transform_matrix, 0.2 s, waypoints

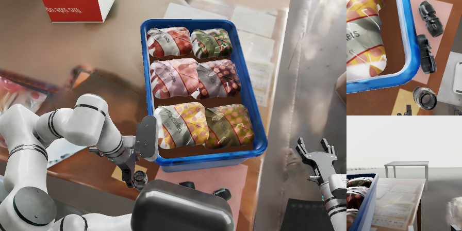R 420 -329 178, 93 25 -28, 25 -97 -3, 64. L 211 140 155, 4 -17 -98, -97 -24 1, 64. Camera 1 -2 952, 45 9 -89, 27 -96 3
right matrix: 0.277 0.252 0.927 0.420 0.043 -0.967 0.250 -0.329 0.960 -0.029 -0.278 0.178; gripper: 0.064
left matrix: 0.238 -0.971 0.035 0.211 -0.955 -0.240 -0.173 0.140 0.176 0.007 -0.984 0.155; gripper: 0.064

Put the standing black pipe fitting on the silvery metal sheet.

left matrix: 0.241 -0.970 0.039 0.212 -0.954 -0.244 -0.175 0.141 0.180 0.005 -0.984 0.156
